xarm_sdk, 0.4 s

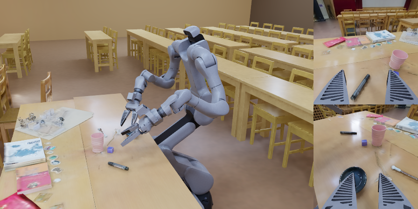R 297 12 75, 46 57 -68, 77 -63 0, 67. L 396 377 164, 81 -17 -57, -21 -98 0, 119. Base. Camera 660 1775 872, -29 -89 -34, -95 31 0
right.set_servo_cartesian([297.4, 12.2, 74.8, -179.8, -46.9, 50.5])
right.set_gripper_position(476)
left.set_servo_cartesian([396.3, 377.1, 163.5, -179.8, -55.6, -12.2])
left.set_gripper_position(842)
base.move(0.0, 0.0, 0.0)

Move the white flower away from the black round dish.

right.set_servo_cartesian([353.9, -17.7, 78.3, -180.0, -39.3, 55.5])
right.set_gripper_position(272)
left.set_servo_cartesian([396.4, 377.3, 163.4, -179.8, -55.5, -12.2])
base.move(-0.2, 0.0, 0.0)
